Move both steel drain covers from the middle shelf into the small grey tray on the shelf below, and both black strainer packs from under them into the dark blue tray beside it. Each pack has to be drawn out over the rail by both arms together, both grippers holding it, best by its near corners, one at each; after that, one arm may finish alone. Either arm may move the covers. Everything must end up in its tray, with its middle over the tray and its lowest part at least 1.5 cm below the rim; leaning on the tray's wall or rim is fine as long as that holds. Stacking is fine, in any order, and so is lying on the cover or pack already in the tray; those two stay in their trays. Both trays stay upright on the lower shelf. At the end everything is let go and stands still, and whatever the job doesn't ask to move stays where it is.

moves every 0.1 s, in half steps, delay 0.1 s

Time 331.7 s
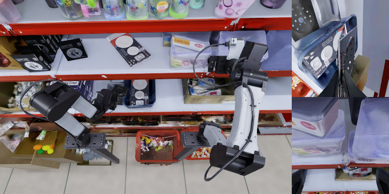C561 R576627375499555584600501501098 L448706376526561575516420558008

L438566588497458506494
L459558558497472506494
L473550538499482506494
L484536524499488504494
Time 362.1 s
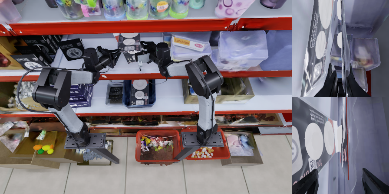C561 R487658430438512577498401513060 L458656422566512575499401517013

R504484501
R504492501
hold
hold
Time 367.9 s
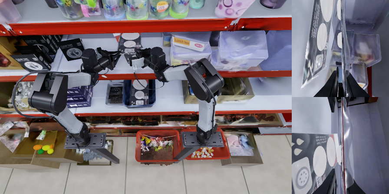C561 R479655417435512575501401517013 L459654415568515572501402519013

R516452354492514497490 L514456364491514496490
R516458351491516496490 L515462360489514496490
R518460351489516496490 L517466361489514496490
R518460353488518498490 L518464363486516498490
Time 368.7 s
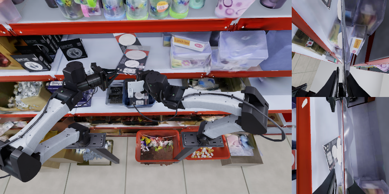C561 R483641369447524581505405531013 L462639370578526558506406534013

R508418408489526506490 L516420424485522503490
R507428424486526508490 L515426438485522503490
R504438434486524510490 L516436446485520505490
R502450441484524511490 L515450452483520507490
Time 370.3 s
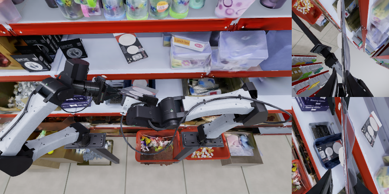C561 R484645334460556572535437569033 L467642342581556518530435570013

R535614553503476484500 L509648540489484502490
R546582541509474485500 L502634547497482504490
R554564528511472484500 L499630551499480504490
R556514526511474486500 L492628555499478506490
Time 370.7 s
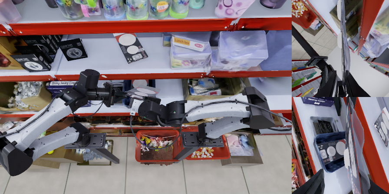C561 R490664342454556569528435571044 L471660350582552525522432570013

R553476532510476488500 L487628561501474508490
R549448535510478492500 L483628560500472510490
R549446535510480492500 L483630552500474510490
R545450532510480492500 L480628545498476512490
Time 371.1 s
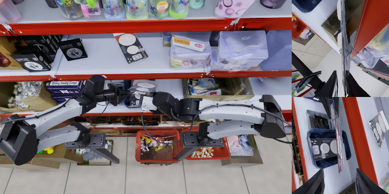C561 R499661348451554568519430569044 L473673362580546539511425566013

R541448532509480494500 L477626541496478511490
R536444529509480495500 L478618535496478511490
R530440526509480497500 L478614531496480511490
R522436522510480502500 L477608524496482511490
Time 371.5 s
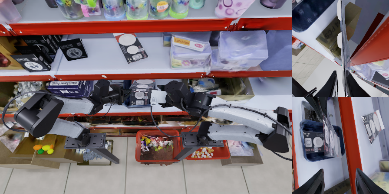C561 R508657355451555567511427568044 L473686372576542550503421561013

R519438518509482504500 L476602518494484511490
R514444513508484503500 L476592512494486511490
R512448510508486503500 L476582508494486509490
R507454507508488503500 L477568504494488509490
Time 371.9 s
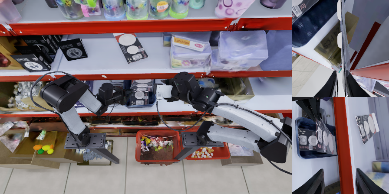C561 R512652358447554566506425566044 L473696378572540557498419559013

R506458503505492505500 L478560500492490509490
R502464500503494505500 L480544497494494509490
R502464502503496507500 L485534493495496507490
R504466503505498507500 L487526494497498508490
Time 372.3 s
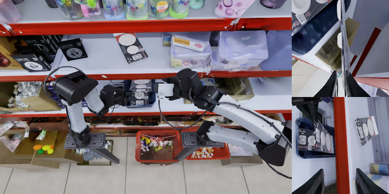C561 R513651359445554564502425566044 L472701379569541560497419559013

R504468503505500507500 L487524492495498507490
R504468503503500507500 L487524492495498507490
R504470503503502507500 L487524492495500507490
R502474502503502505500 L490524490495500505490
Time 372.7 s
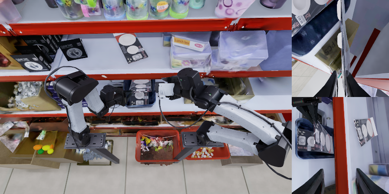C561 R513649359444553564503424565044 L472702379568541560497419559013

R502484500 L490520490497500506490
R502494500 L493512493
L495504495
L496502497
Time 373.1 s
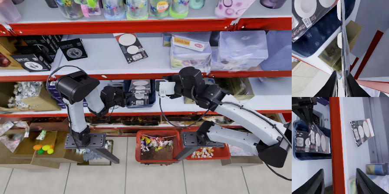C561 R513647359443551564504423564044 L471704378567544560498420561013

L496500497
hold
hold
hold
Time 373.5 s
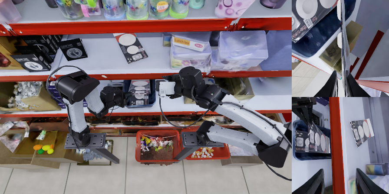C561 R513647359443551564504423564044 L470705378567544560499420560013

hold
L506522509497496516507
L511546518495494530500
L513566529494492533514
L513578531494494532500
L501598516486492534511
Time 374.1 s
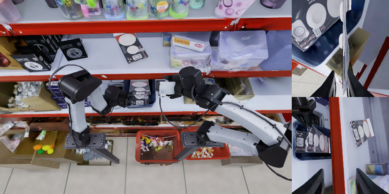C561 R513647359443551564504424564044 L471710380560553559506423563018

L503594515484494532500
L509576518485496528514
L509564516483498525512
L510542514480500523514
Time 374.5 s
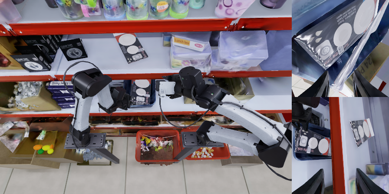C561 R513647359443551564504424564044 L469729381544573552519435574038

L512528512478502520509
L512506510485504516506
L511490506490506512500
L507468495499510508500
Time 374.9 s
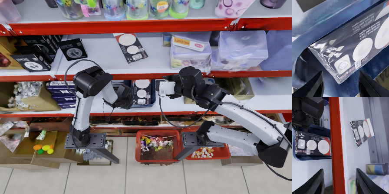C561 R513647359443551564504424564044 L468735381534584542527449582049

L504452489506514503500
L502438480514518498500
L497434469519522497500
L501454474514518498500
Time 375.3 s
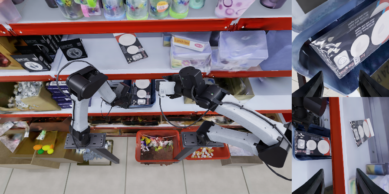C561 R513647359443551564504424564044 L466729379534584542533447579050

L509472485508514499500
L514488492502510498500
L513490494500506498500
L513490494
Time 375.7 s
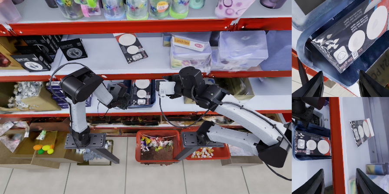C561 R513647359443551564504424564044 L465725377536582544537444574050

L513490494
L511490496
L507494497
L504496499
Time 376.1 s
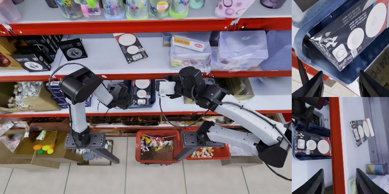C561 R513647359443551565504424564044 L467724377537582544537444574050

hold
hold
hold
hold
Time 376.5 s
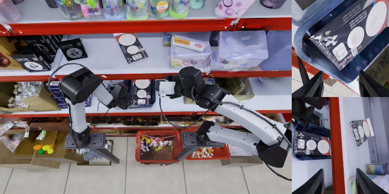C561 R513647359443551565504424564044 L467724376538582543538444574050

hold
R495502515500500498500 L502478498505498497500
R489504528503500494500 L503456496509498495500
R482506556508500491500 L503414494517496495500
R476520577509498483500 L495388491521496498500
R475530597512496478500 L491362503529496497500
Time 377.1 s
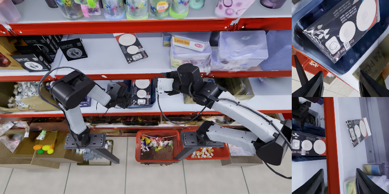C561 R512646363444550567506422563044 L468717376540579546537440571050

R473534607515494474500 L487350514533496498500
R466532612515492472500 L480350521534500502500
R458526612517492473500 L484344532538504505500
R450524611519494473500 L490330555542508503500
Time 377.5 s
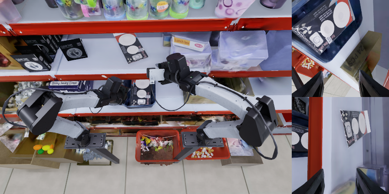C561 R506652384453552571496418558044 L467690374543571556537429561050

R448524611521498473500 L490326565542510505500
R450522613521500471500 L481354594539512509495
R451522615520502469500 L481378617535516508495
R465522618518502467500 L475436640525516510500
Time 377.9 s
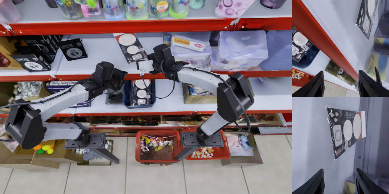C561 R496655403457551575486414550044 L465663386545557569538418543047

R476524622516500466500 L475484652514518513500
R504526614512496468500 L475516654506518509500
R526532604506492468500 L475520652507516507500
R539536580501486472500 L480516639508514503500
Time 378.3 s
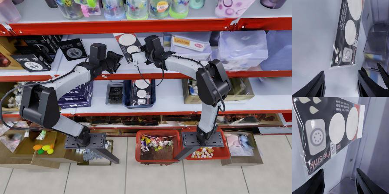C561 R492658423465550579475414544044 L459660410545555570543418537046

R536536563498482475500 L482518627508512503500
R523540541495480481500 L489520606506510501500
R513544529495480485500 L492522590506508501500
R502544514494482489500 L499522565504506501500
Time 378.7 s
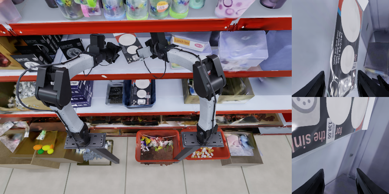C561 R499661434469554578464417543044 L456663429547554569545417534046

R493542505495486491500 L501520549504504501500
R492534501495488493500 L500514533
R494528499497492495500 L495508526
R494524499496492497500 L494506521
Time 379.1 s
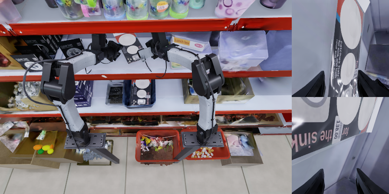C561 R499663435467556576460419542044 L457666434549554569546417533046

R496524499496494497500 L494506521
R496524499496494497500 L494506521
R496524499496494497500 L494506521
R498522500496496497500 L493506517
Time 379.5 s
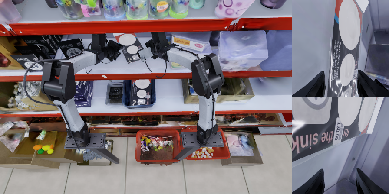C561 R499664435467556576460419542044 L457666434549553569546417532046

R500514500 L494504511
R502508500 L497500506
R502504500
hold
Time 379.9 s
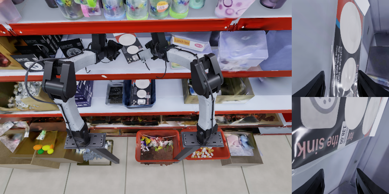C561 R498666435466557574458420542044 L456666436549553569546417531046

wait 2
R494514497 L507510505
R487524494 L514518511
R471528483498498500500 L524520512500502502500
R459532470 L534516512498504502500
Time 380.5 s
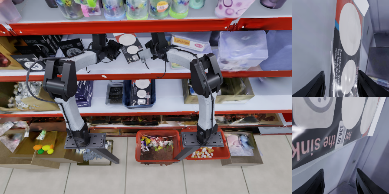C561 R498666436465556575459419541044 L457668438549553570546417531046

R445524456498492500500 L522506514500512500500
R441516445500490500500 L508506514498520502500
R443516443500488500500 L498506514498530502500
R439508443502486502500 L495504517498536500500
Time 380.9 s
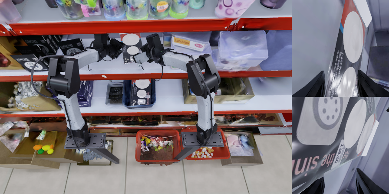C561 R491668432462555575457418538044 L459668441551553568547417529046

R443508443500486502500 L495504517500538500500
R449508446498484502500 L500504514500538498500
R478504453496488501500 L495502505500528498500
R503500460496492499500 L486500500500520498500
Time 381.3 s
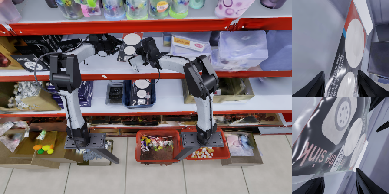C561 R483668428457551574456416533044 L455668447562553558551417522046

R516498464494494499500 L483498495500512500500
R519496471496494499500 L483498495500508500500
R513496474 L493500495
R510496479 L501504494
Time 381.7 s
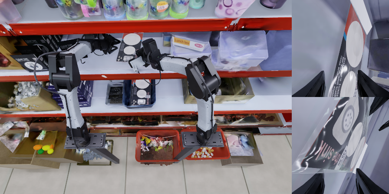C561 R484668424454552572456416532044 L452668448565553555552417518046

R509496483 L505504493
R509496483 L505506493
R509496483 L503508492
R509496485 L503508494
